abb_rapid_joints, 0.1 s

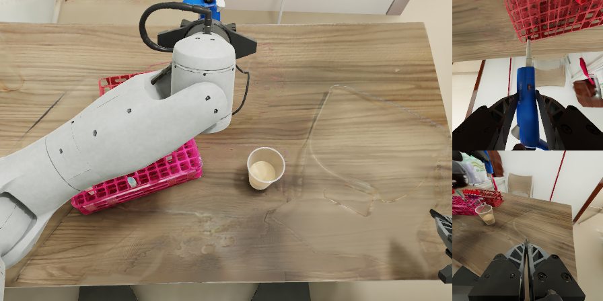R joints -134 -73 149 -121 13 26 68, 265 -401 156, 77 31 -56, 38 -93 1, 0. L joints 34 -76 -28 -93 88 -31 -76, 584 -35 233, 81 -6 -58, 8 100 1, 33. Camera 100 -14 846, 38 -6 -92, -3 -100 5
T_ROB_R: MoveAbsJ [-133.9,-73.2,149.0,-121.4,13.5,26.1,67.5], vmax, fine, tool0;
T_ROB_R: g_MoveTo 0.0;
T_ROB_L: MoveAbsJ [34.1,-76.0,-28.1,-93.2,87.7,-30.9,-76.1], vmax, fine, tool0;
T_ROB_L: g_MoveTo 32.5;

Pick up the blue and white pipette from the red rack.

T_ROB_R: MoveAbsJ [-134.1,-73.1,149.0,-121.4,13.6,26.0,67.4], vmax, fine, tool0;
T_ROB_L: MoveAbsJ [33.8,-76.0,-28.5,-93.5,87.1,-31.3,-76.6], vmax, fine, tool0;
T_ROB_L: g_MoveTo 0.0;
